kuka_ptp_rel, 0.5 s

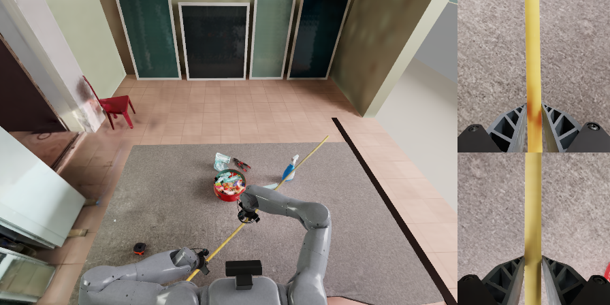R joints 9 -62 -24 -87 14 15 70, 433 -82 201, 1 0 -100, 77 64 1, 15. L joints -21 -8 65 -140 -72 34 16, 232 158 129, 26 -33 -91, -77 -63 0, 14. Camera -112 58 1326, 69 -3 -72, -3 -100 1

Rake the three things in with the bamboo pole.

R: PTP_REL {A1 0.36, A2 -6.14, A3 -1.64, A4 5.45, A5 1.65, A6 -3.16, A7 -0.94}
R: GRIP(0.0)
L: PTP_REL {A1 -0.07, A2 4.53, A3 1.38, A4 0.29, A5 2.13, A6 0.30, A7 0.13}
L: GRIP(0.0)
